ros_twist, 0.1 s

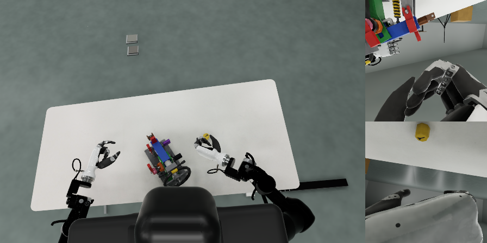R 423 -138 154, 85 1 -52, -11 98 -15, 54, tips -36 108 224, -28 177 203, -40 120 159, -60 125 150, -80 130 142. L 380 247 209, 47 -88 -1, 88 47 4, 41, tips 36 116 225, 30 173 207, 41 123 159, 61 128 151, 82 135 145. Camera 22 -29 1224, 41 -1 -91, -6 -100 -2

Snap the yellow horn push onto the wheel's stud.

right_twist: {linear: {x: -0.075, y: -0.052, z: -0.295}, angular: {x: 0.44, y: 0.98, z: -0.76}}
right_gripper: {position: 0.059}
right_thumb: {thumb_x: 0.000, thumb_y: 0.000, thumb_z: 0.000}
right_index: {index_x: 0.000, index_y: 0.000, index_z: 0.000}
right_middle: {middle_x: 0.000, middle_y: 0.000, middle_z: 0.000}
right_ring: {ring_x: 0.000, ring_y: 0.000, ring_z: 0.000}
right_little: {little_x: 0.000, little_y: 0.000, little_z: 0.000}
left_twist: {linear: {x: 0.000, y: 0.000, z: 0.000}, angular: {x: 0.00, y: 0.00, z: 0.00}}
left_gripper: {position: 0.044}
left_thumb: {thumb_x: 0.000, thumb_y: 0.000, thumb_z: 0.000}
left_index: {index_x: 0.000, index_y: 0.000, index_z: 0.000}
left_middle: {middle_x: 0.000, middle_y: 0.000, middle_z: 0.000}
left_ring: {ring_x: 0.000, ring_y: 0.000, ring_z: 0.000}
left_little: {little_x: 0.000, little_y: 0.000, little_z: 0.000}
